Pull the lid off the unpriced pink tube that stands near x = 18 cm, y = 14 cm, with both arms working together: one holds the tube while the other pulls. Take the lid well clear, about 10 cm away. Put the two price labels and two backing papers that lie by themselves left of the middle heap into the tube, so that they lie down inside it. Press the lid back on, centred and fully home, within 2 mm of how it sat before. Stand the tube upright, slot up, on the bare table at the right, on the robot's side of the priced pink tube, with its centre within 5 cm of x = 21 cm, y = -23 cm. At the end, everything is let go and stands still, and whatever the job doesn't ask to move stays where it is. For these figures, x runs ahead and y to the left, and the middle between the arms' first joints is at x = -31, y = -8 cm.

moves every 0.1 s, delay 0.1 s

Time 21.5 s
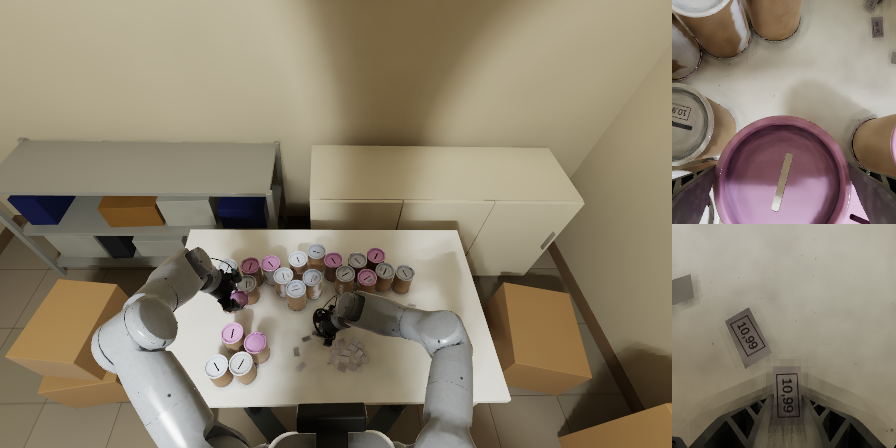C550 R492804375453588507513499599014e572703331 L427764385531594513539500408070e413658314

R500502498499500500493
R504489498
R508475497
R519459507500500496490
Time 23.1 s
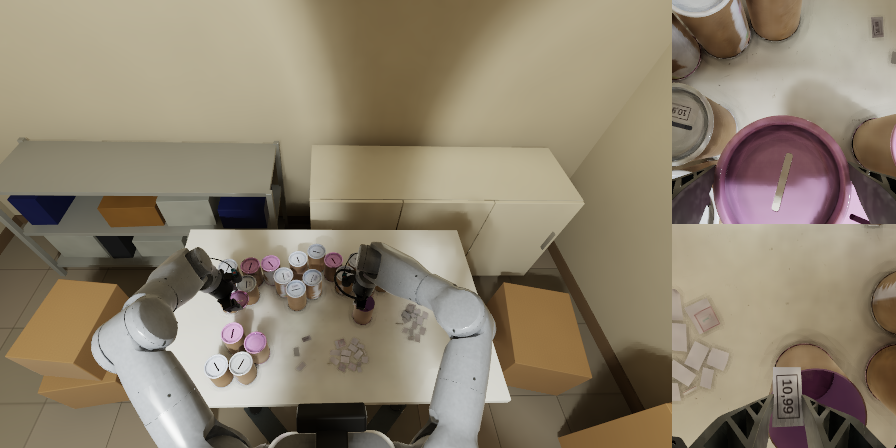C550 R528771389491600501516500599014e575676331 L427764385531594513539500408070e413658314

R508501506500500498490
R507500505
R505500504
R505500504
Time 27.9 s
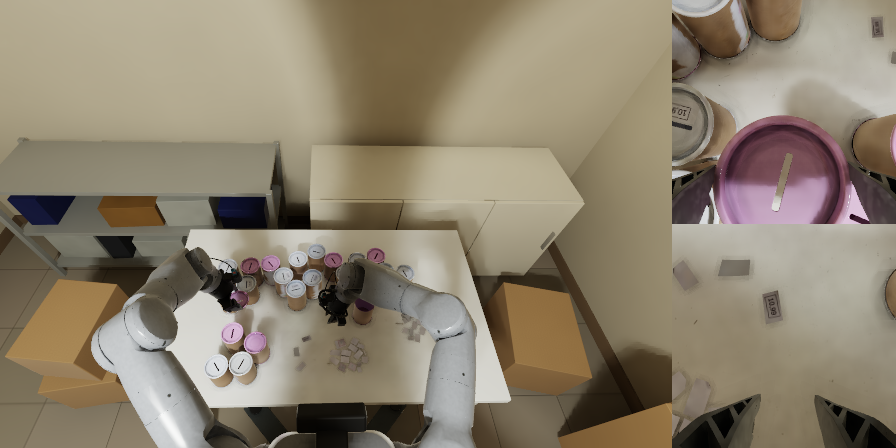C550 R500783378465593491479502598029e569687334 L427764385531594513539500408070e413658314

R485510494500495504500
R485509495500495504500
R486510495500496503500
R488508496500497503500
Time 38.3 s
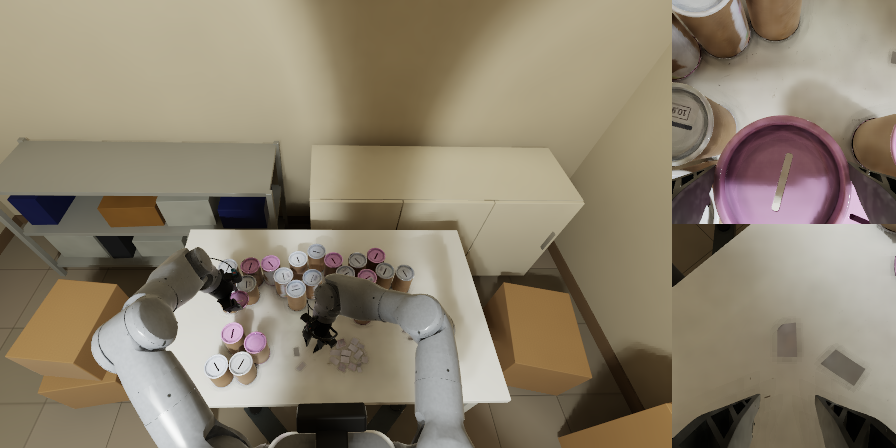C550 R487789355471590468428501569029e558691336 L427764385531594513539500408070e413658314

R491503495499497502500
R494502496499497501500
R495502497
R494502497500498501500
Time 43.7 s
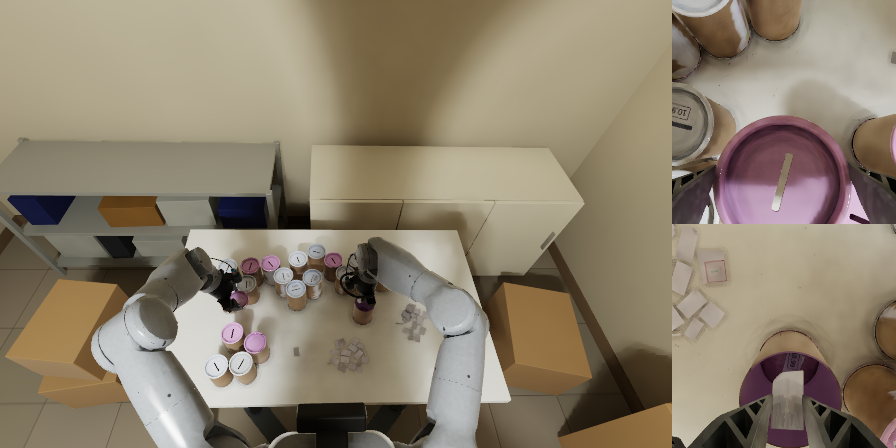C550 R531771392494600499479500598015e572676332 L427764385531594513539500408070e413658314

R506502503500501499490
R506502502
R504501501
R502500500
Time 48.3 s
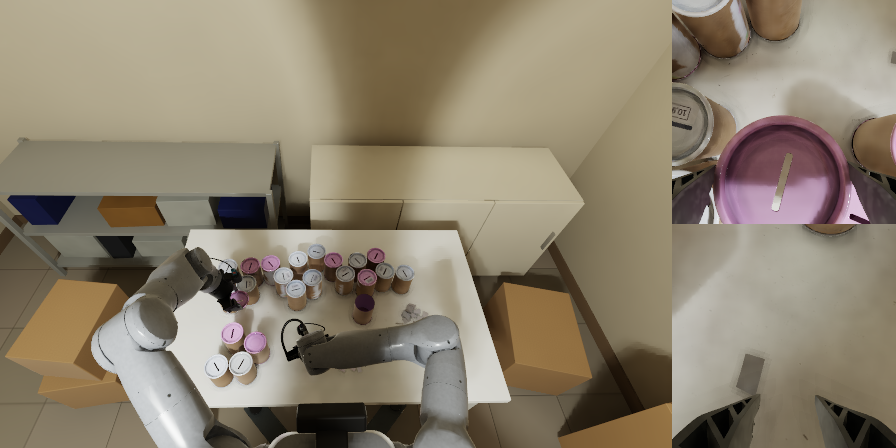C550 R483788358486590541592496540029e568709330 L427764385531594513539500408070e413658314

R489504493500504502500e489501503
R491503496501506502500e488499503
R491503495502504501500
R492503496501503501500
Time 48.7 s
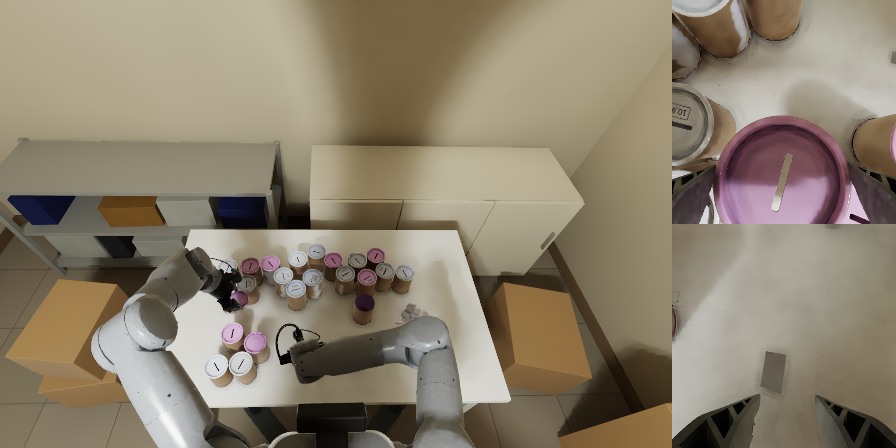C550 R479790355487589543595498532029e563712331 L427764385531594513539500408070e413658314

R494503496501503501500
R495502497501504501500
R494503496500503501500e491496503
R494503497500503501500e490494504
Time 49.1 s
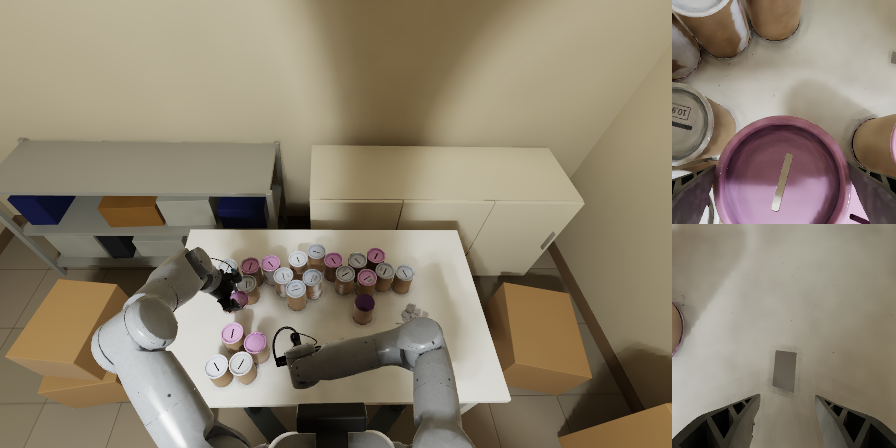C550 R477791353488589544596499527029e560713331 L427764385531594513539500408070e413658314

R495500500502502501500
R497500500
hold
hold
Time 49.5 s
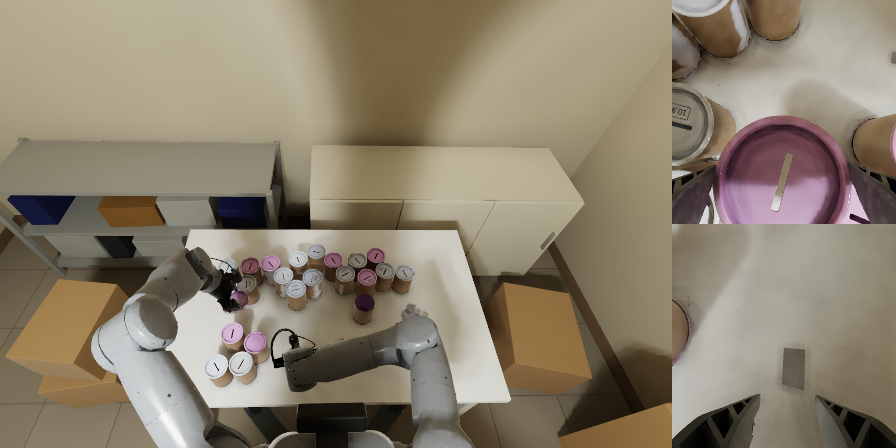C550 R475791353488588546597500524029e558712331 L427764385531594513539500408070e413658314

hold
R501513505
R502526511
R502528511
R500522509
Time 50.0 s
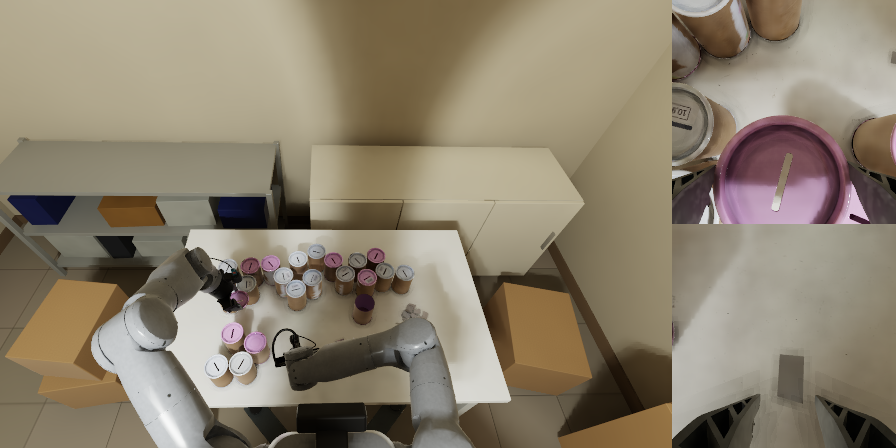C550 R476798356488588546597500524029e557714330 L427764385531594513539500408070e413658314

R498515506
R499511505
R499508502
R500507501
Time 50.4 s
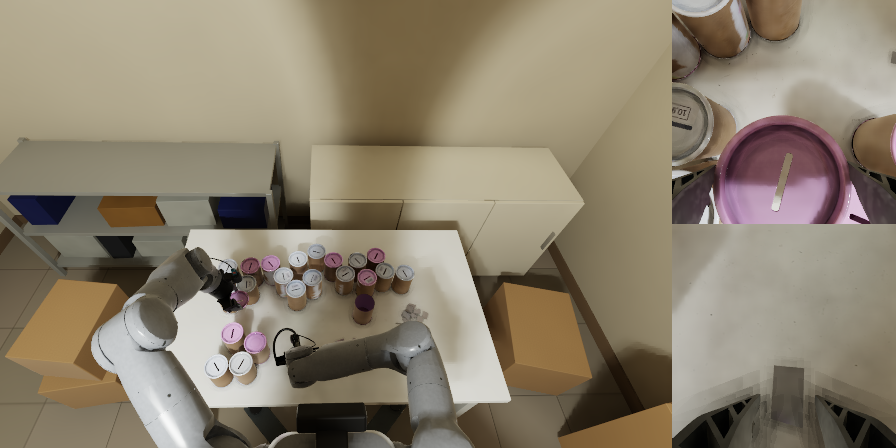C550 R475803358488588546597500524029e556716330 L427764385531594513539500408070e413658314

R499505500499500500477
R500502500500500500477
R500501498500500500489
R500502498499500500492
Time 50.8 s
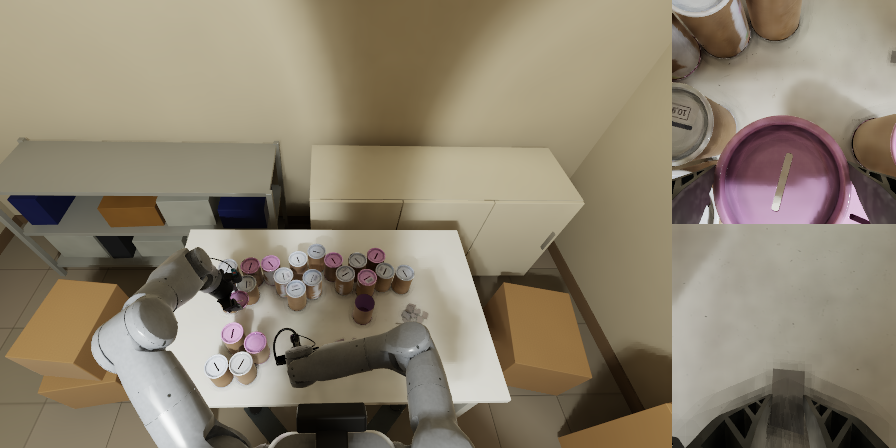C550 R475804359489588546597500524016e555717329 L427764385531594513539500408070e413658314

R500502498499500500492
R500502498499500500492
R501489495
R502476492
R513465507498497499490
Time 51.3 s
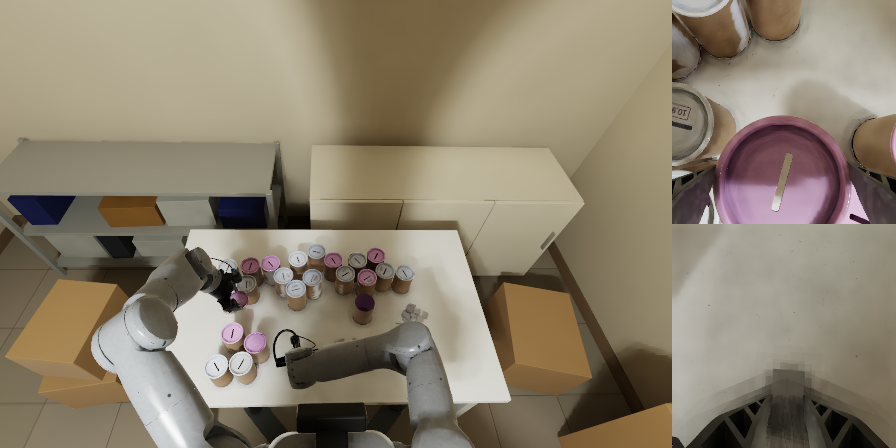C550 R476802357489589545597500524016e557716330 L427764385531594513539500408070e413658314

R526461521496495498490
R536461534496495498490
R537463536496494498490
R539465538496495497490
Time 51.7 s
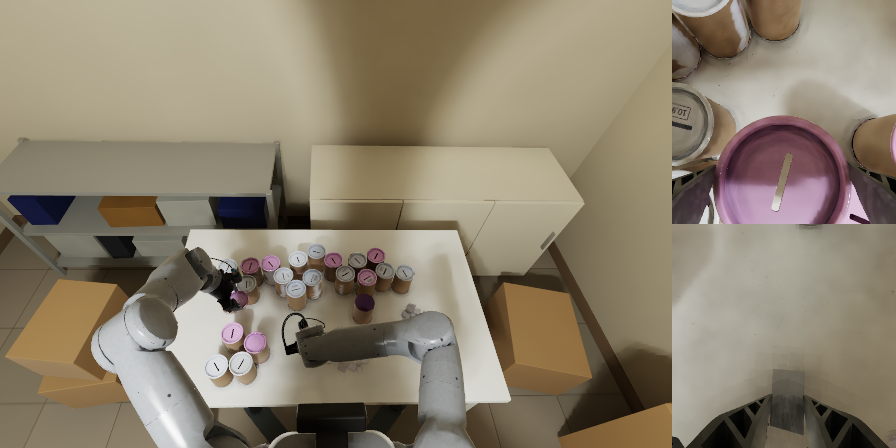C550 R485789363489593536594499533016e567705332 L427764385531594513539500408070e413658314

R539465537496495497490
R539465537495495498490
R539466537495495498490
R537473532496495497490
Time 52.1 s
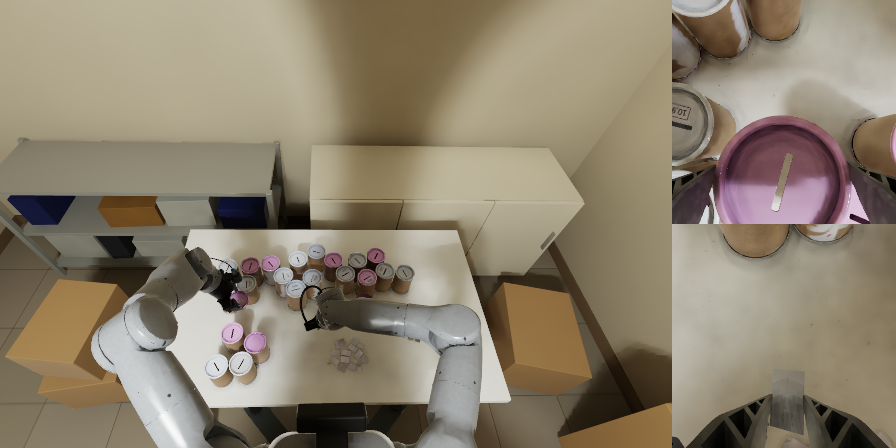C550 R500777375490596526590498543016e577695331 L427764385531594513539500408070e413658314

R535481524495495497490
R533486520494494497490
R521490515498497499490e501480499
R521494511497497499490e500480500
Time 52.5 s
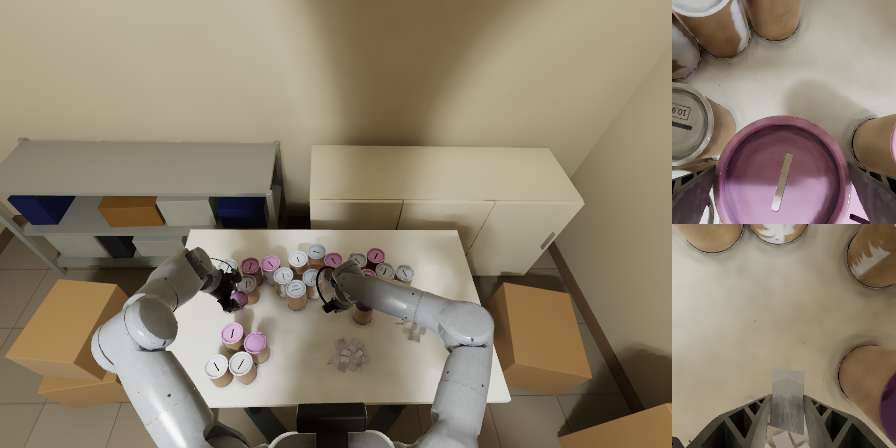C550 R512771384492598516586499552016e580688330 L427764385531594513539500408070e413658314

R532496511494493496490
R534496513494493496490
R524494511498496496490
R518495512501498496490
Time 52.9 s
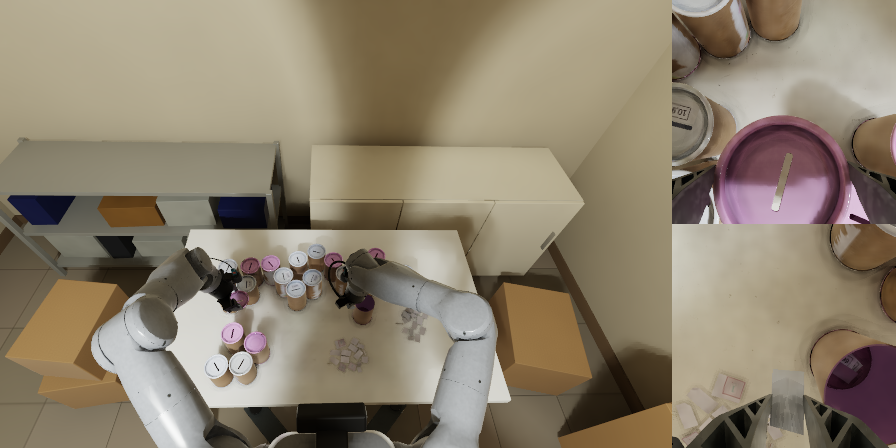C550 R522771387493600507581501559016e578678330 L427764385531594513539500408070e413658314

R515501509499498499490e491489501
R516502508e491490502
R514499510500499498490
R510499507
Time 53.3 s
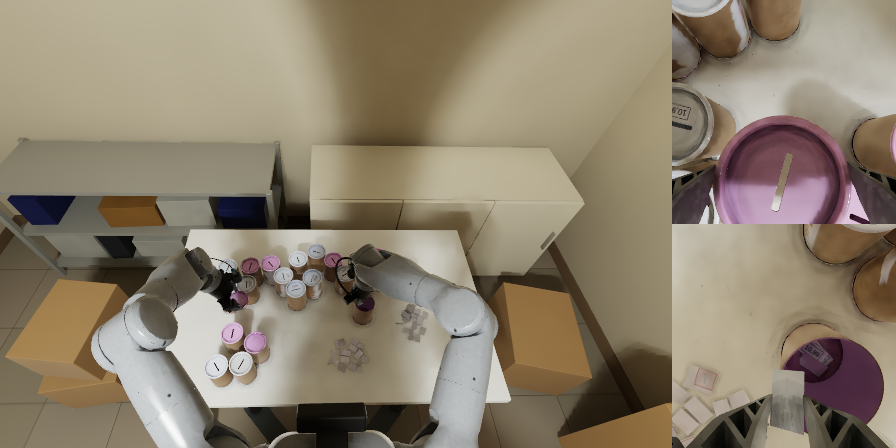C550 R529772390495600505579500561016e575673330 L427764385531594513539500408070e413658314

R507501505500499499490
R506502503e489490502
R506501503e486487502
R508498505500499498490
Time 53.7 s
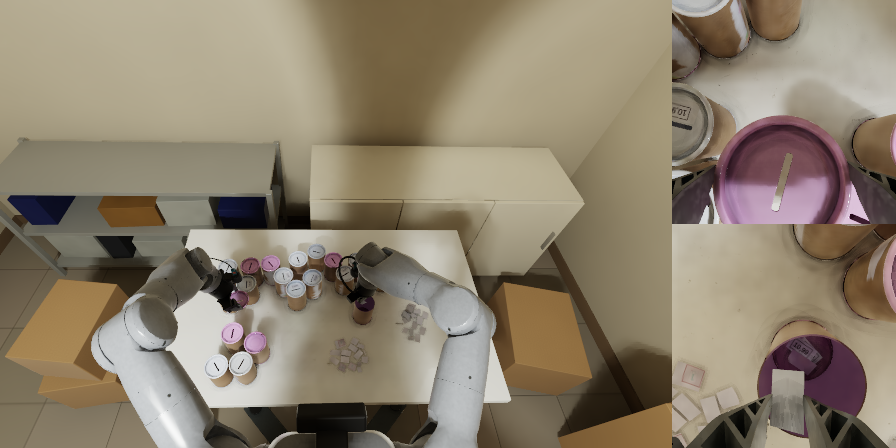C550 R531773391496600504579501562016e573672331 L427764385531594513539500408070e413658314

R505498505
R505500504
R503501501e487489501
Re487489501
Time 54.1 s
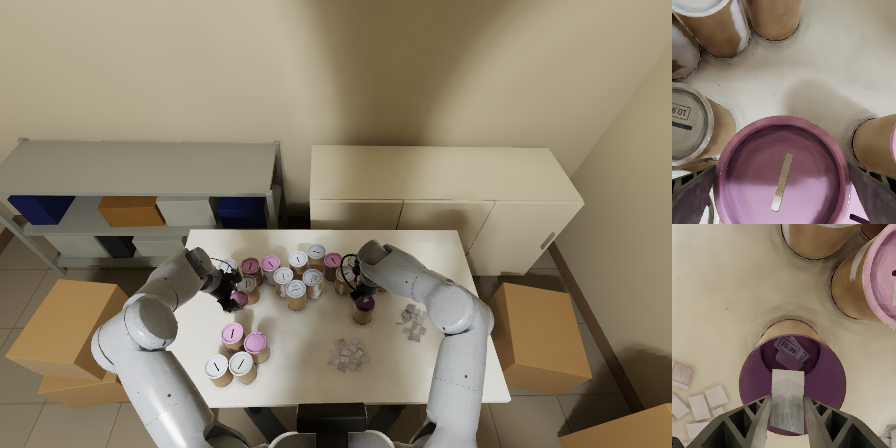C550 R533773393496600504579501562016e570670331 L427764385531594513539500408070e413658314

R502496503
R500497502
R500498502
R500498502
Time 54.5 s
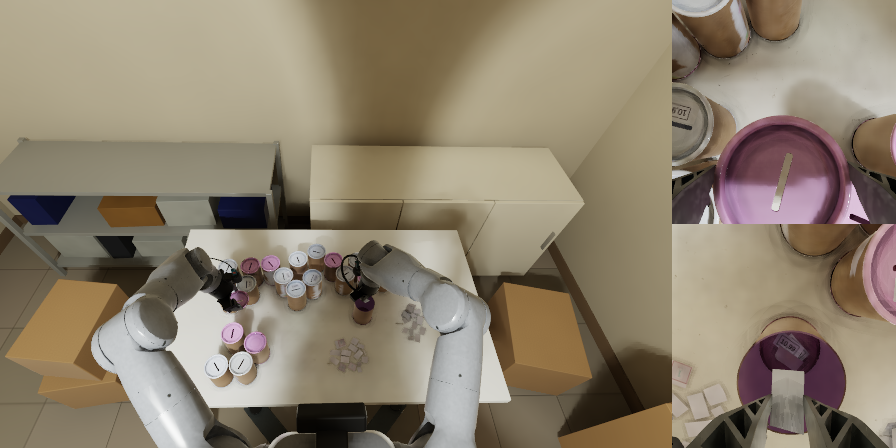C550 R534773393497600504578500562016e567668331 L427764385531594513539500408070e413658314

hold
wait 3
R500512501
R501525502
R501533499
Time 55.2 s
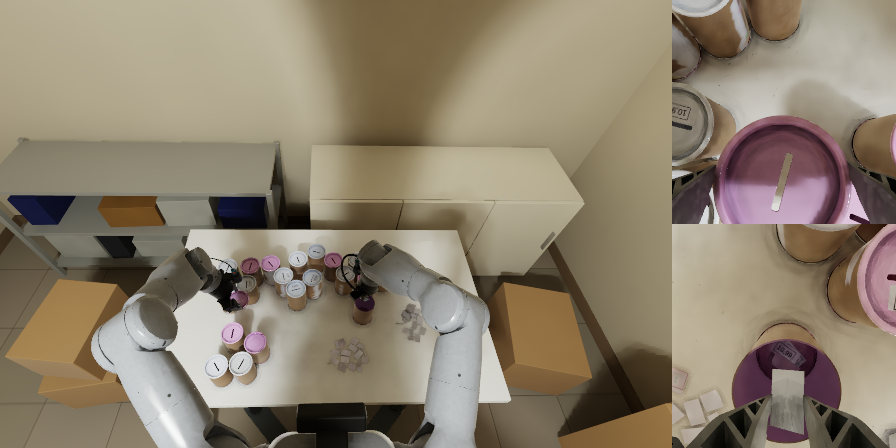C550 R533775394497600505578499562016e567669332 L427764385531594513539500408070e413658314

R501533497e485516507
R500525497e485509505
R501516498
R499507499499499500514 L514501499
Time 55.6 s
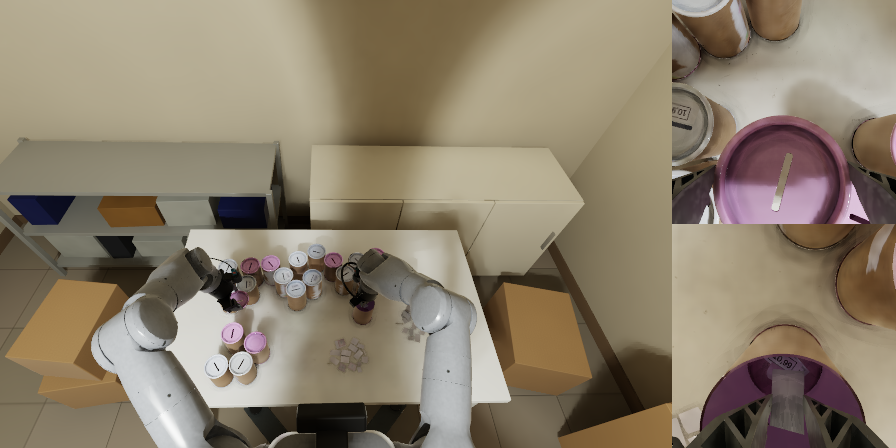C550 R534785394497600505578500562016e563674334 L427764385531594513539500408070e413658314

R500503498499499500507 L527502499
R501493499 L537501498
R500484499e494483498 L537500499
R500478500e493478496 L538500498
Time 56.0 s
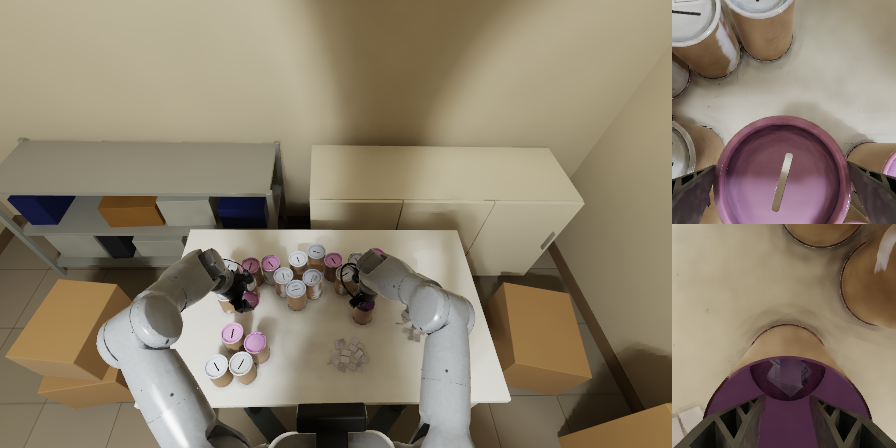C550 R534785393496600504578501563023e562674334 L438765385531594513539500408070e416657315

R501484501 L525500499
R500485500 L525501499
R501483498 L531502499
R501479500 L539502497
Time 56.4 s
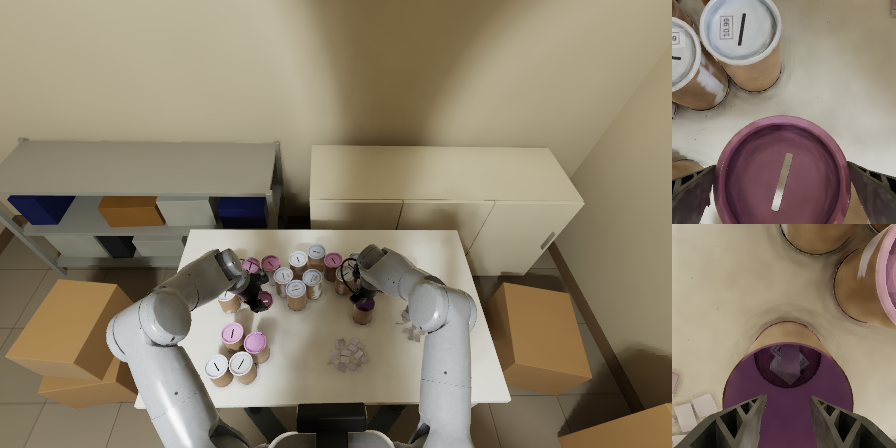C550 R534778393497600504578500563023e560667332 L449765386531594514539500408070e420656317

R501486500e493485496 L525501498e504502503
R504490497504500504500e503480492 L525502498e504503504
R508491493508499506500 L531502499
R512489489508499507500 L539502497
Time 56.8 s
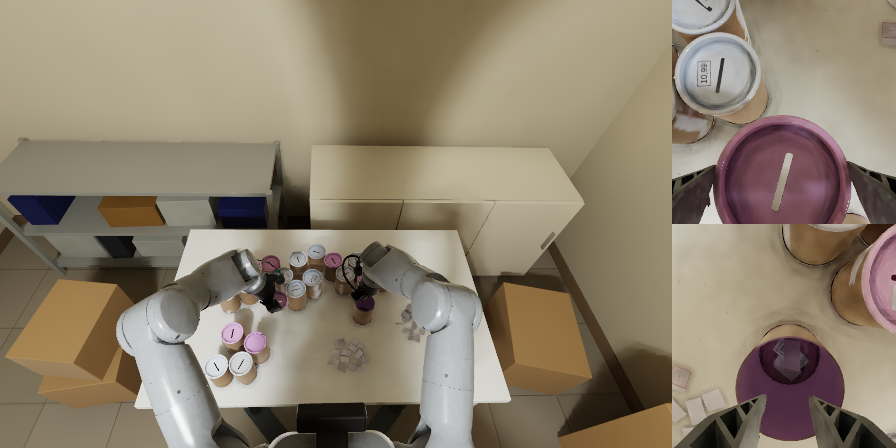C550 R534772393493599508577500564023e561661330 L461765386531594514539500408070e423656319

R509492492505500505500 L525502498
R508496493505500505500 L525502498
R508499492508499507500 L531502499
R512501489508500508500 L538502498
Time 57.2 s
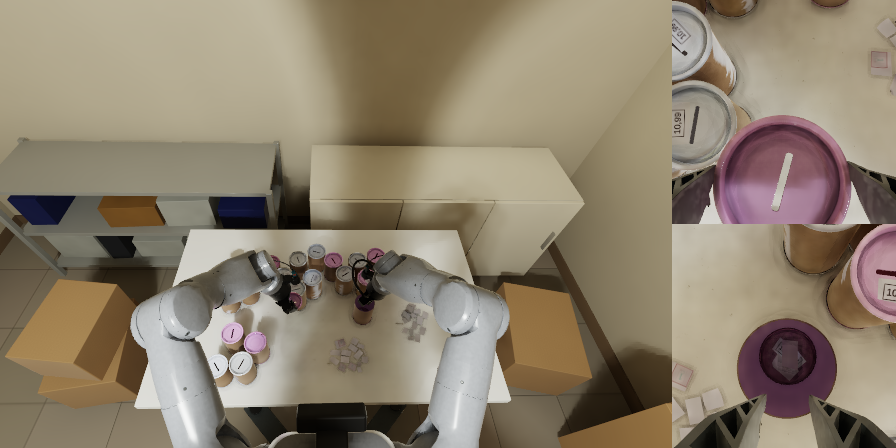C550 R537770390483597518576501565023e571656325 L473766386531594513539500408070e428656322

R509500492505501505500 L524502498
R508500492505500505500 L525502498
R507500492508499507500 L531502499
R511502489508500508500 L538502498
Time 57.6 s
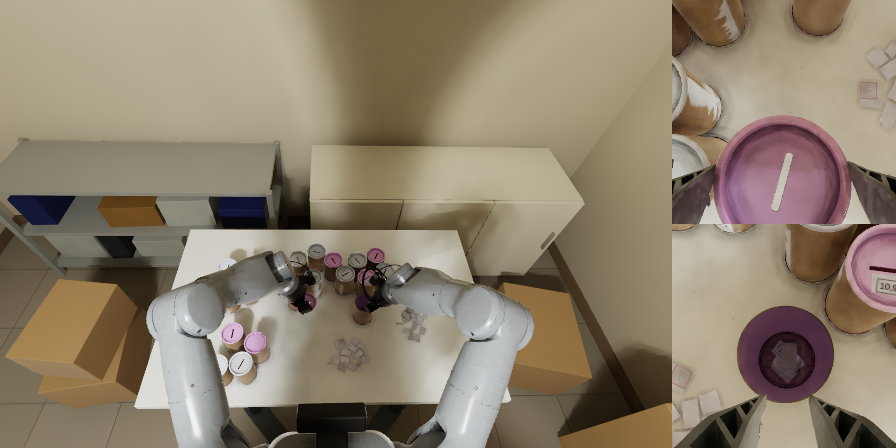C550 R540770388474593527575501567023e580654321 L485767386531594513539500408070e434657324

R508502492504500505500 L524501499e509506505
R508502493504500505500 L525502499e509507505
R507502494508499507500 L531502500
R510505490508500508500 L539502497
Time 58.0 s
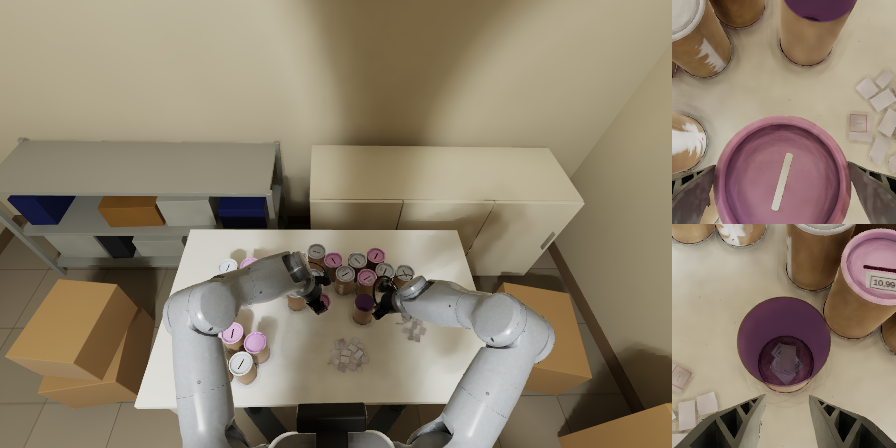C550 R543770385465587536573501568023e588655317 L496767386531594513539500408070e439660327

R507504492505501505500 L525501498
R506504493505501505500 L525502498
R506504494507499507500 L531502500
R509507492507500507500 L536502498
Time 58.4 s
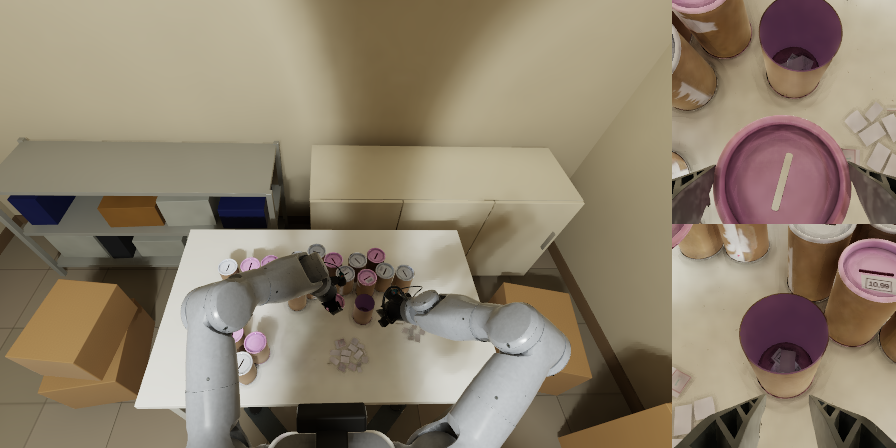C550 R545771383457579544572501569023e595658313 L508768386531594513539500408070e446662329

R506507492504500505500 L525502499
R507509491507500508500 L511501499
R509511490512499511500e523528486 L502500500
R513517487510500511540
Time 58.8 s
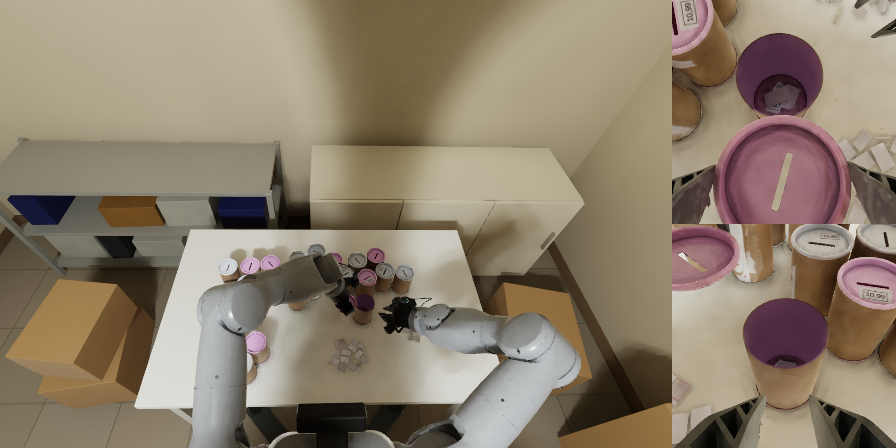C550 R546771382448569550570500571023e601663310 L516768386531594513538500408070e452664330

R512515490508500510540
R508512492507500507540
R505508494503501504527
R504507495502500503514
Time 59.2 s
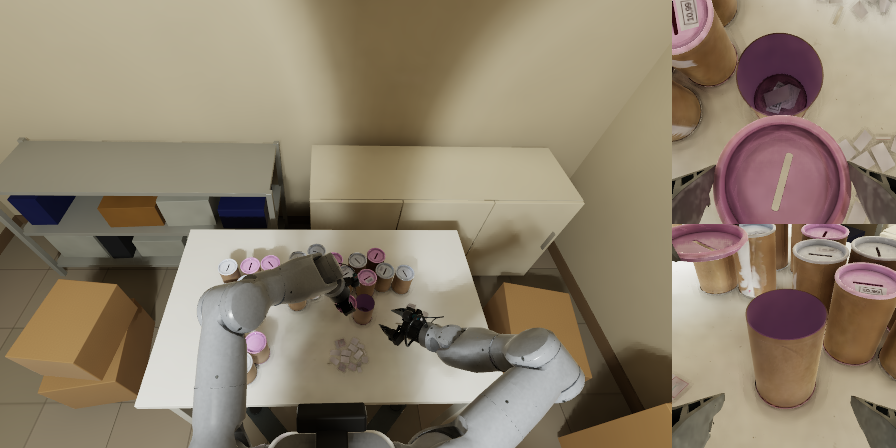C550 R551777378439553558569500572072e607674307 L516768386531594513538500408070e452664330

R503504497504500504500 Le505496498
R504507496504500504500 Le505495498
R504507496504500504500
R504507496503500504500
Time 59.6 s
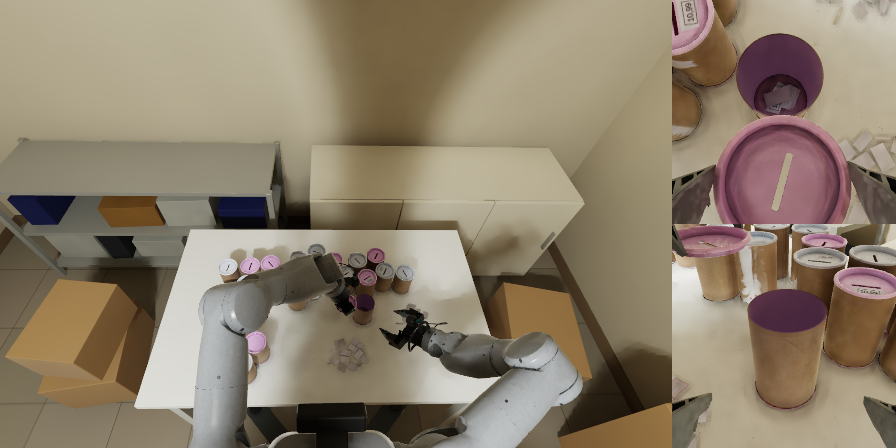C550 R552778377435546561569500573081e608678307 L516768386531594513539500408070e453663330

R503507495503500503500
R503505497502500502500
R502503498e505508493
Re505505493
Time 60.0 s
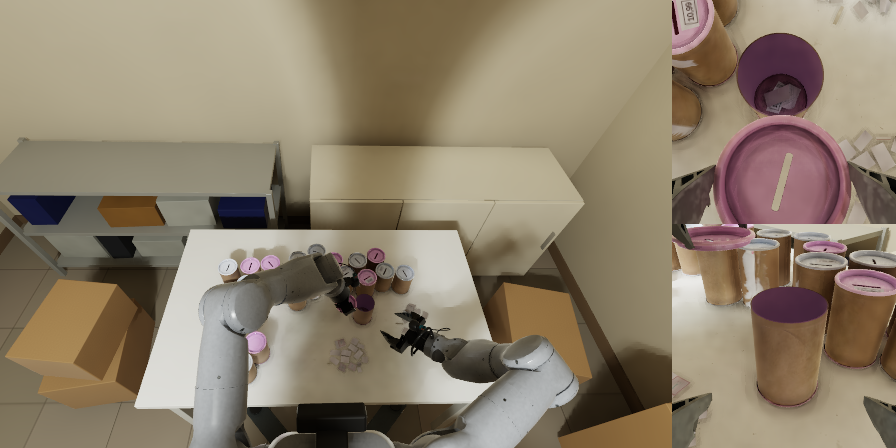C550 R553779376433541562568500573081e609682306 L516768386531594513539500408070e453663330

hold
hold
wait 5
L514504505
L527508510
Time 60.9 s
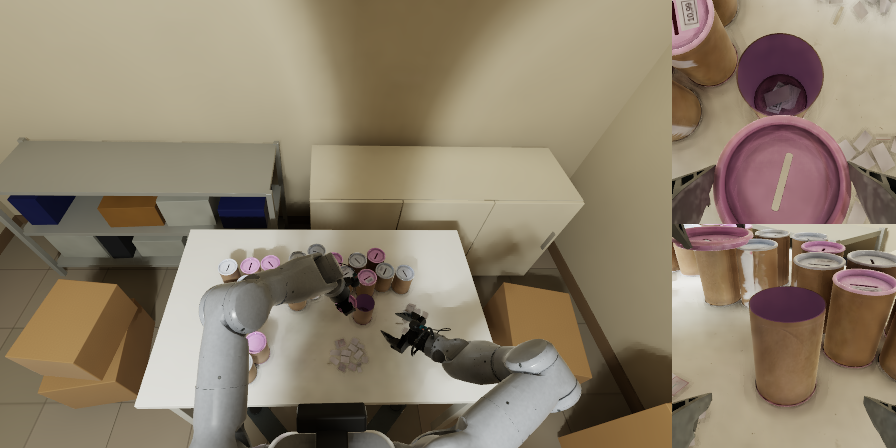C550 R553779376433541562568500573081e610683305 L517768386531594514539500408070e455664330

L532511509
L530515508
L526517508
L522517506
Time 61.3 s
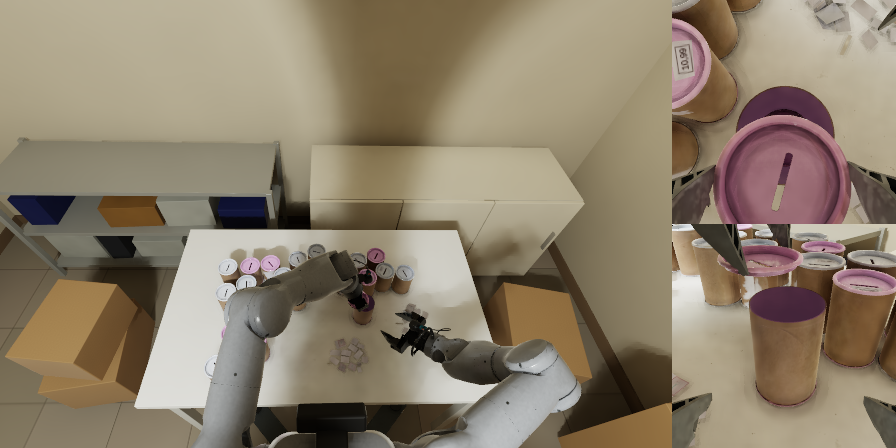C550 R553779376433541562568500573081e610683305 L529772391531594514539500408070e464672332

L515512505
L506510501
L501509500
L499508500
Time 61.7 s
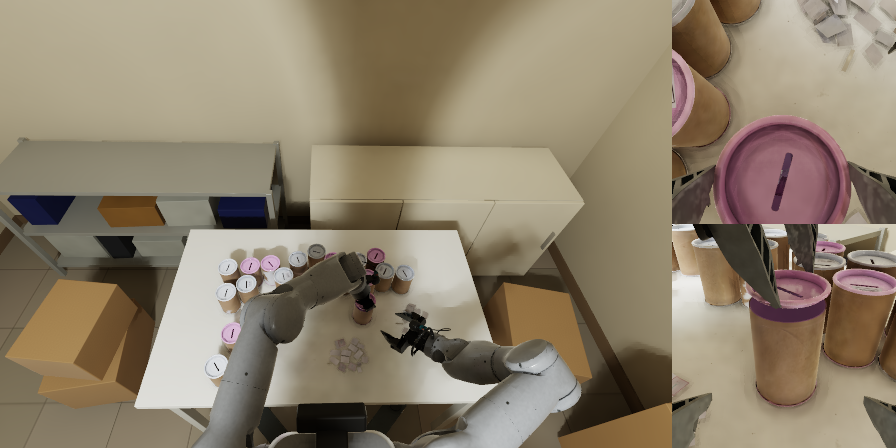C550 R553779376433541562568500573081e610683305 L534777393532594513539500408070e470679332

L499507500e505501499
L499507500e505500498
L499507500
L499507499
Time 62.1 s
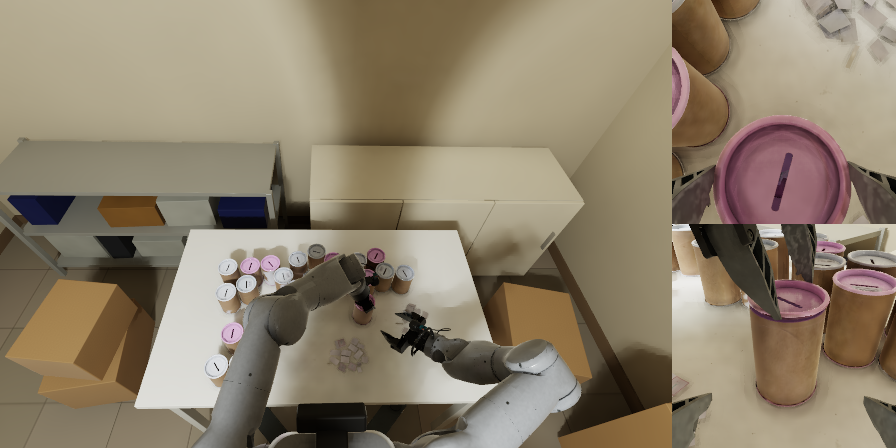C550 R553779376433541562568500573081e610683305 L534779393532594514539500408070e472680331

L499510499
L498510498
L496510497
L495510497
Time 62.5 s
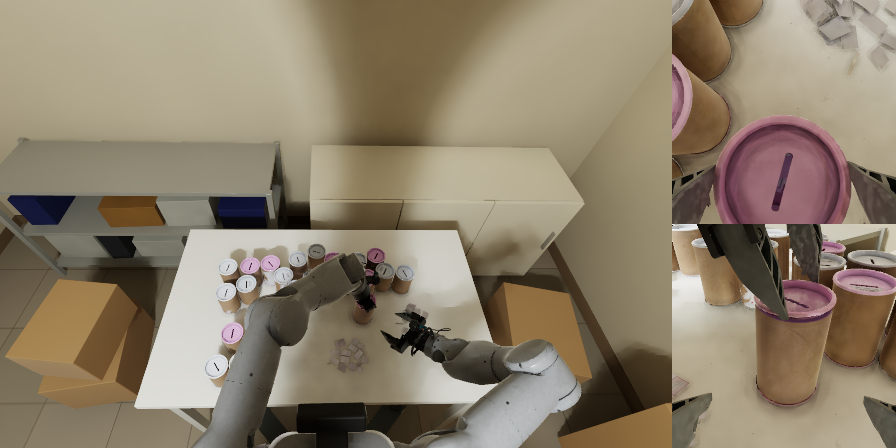C550 R553779376433541562568500573081e610683305 L535779394533593514539500408070e472681331

L495504497
L495498497
L497498497
L498500499
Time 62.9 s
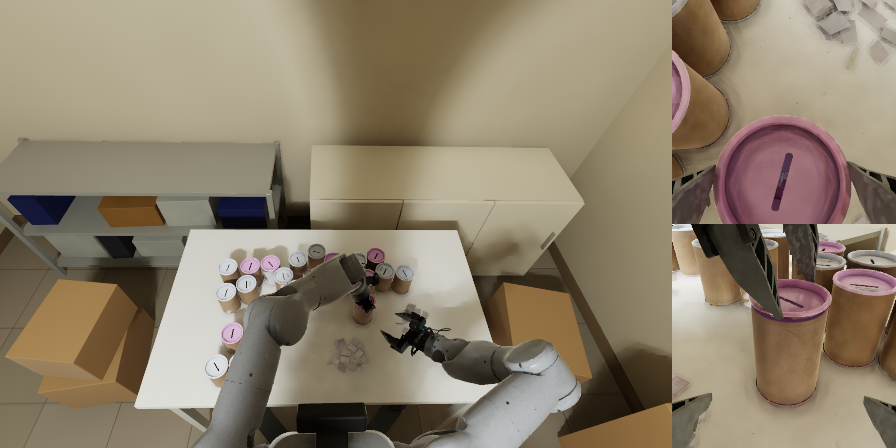C550 R553779376433541562568500573081e610683305 L534779393532594513538500408070e472680331

hold
hold
L499492500
L498483500
L500490501
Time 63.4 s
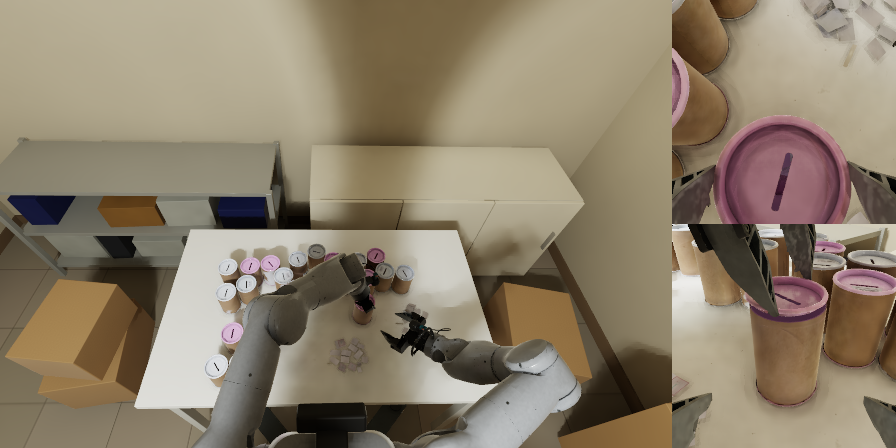C550 R553779376433541562568500573081e610683305 L534777393531594513538500408070e472679331

L500504500
L500510498
L500510500
L500508501
